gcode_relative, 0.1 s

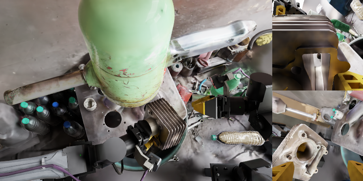R 208 -154 223, 6 98 -19, 39 -20 -90, 67. L 128 -22 204, 43 -84 -33, -46 12 -88, 40. Camera 28 34 824, 36 0 -93, 1 -100 0

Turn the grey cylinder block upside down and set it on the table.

T1 G91 G1 X7.8 Y-1.1 Z-4.4 A-1.1 B-3.6 C-0.6 S66.0
T2 G91 G1 X2.0 Y-1.0 Z-6.1 A1.7 B2.8 C2.2 S14.9
